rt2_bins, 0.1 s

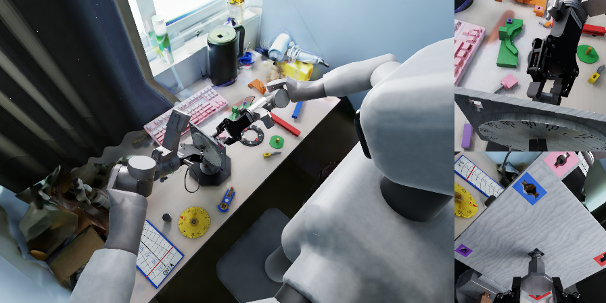R 434 -40 135, 14 97 -20, 71 5 70, 31. L 435 33 158, 12 -81 -57, -97 -22 11, 0. Camera 91 256 798, 37 -36 -85, -69 -72 0

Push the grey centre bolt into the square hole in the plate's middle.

0 128 129 128 128 128 128 255 128 128 128 128 128 128 255
